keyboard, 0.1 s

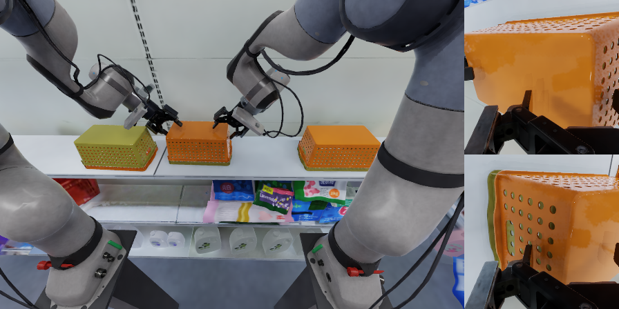R -51 506 661, -64 77 4, -77 -64 1, 88. L -252 503 676, 65 76 -2, -76 65 7, 88. Camera 643, -1 69 72, 100 1 0

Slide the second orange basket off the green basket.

R> a4 r1 L> d4 r1
